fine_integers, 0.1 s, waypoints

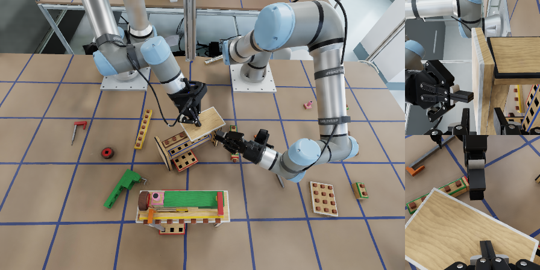R 468 39 197, 23 41 -88, 87 -48 0, 0. L 507 120 174, -48 -88 0, -1 0 -100, 30. Camera 869 24 809, -50 5 -87, 2 100 4
46787,3876,19714,-24390,-14386,-6151,0,50675,11994,17392,-4889,-19367,19426,3028

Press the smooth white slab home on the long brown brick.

46732,3890,19127,-24489,-14326,-6030,0,50665,11963,17396,-4912,-19346,19440,3021
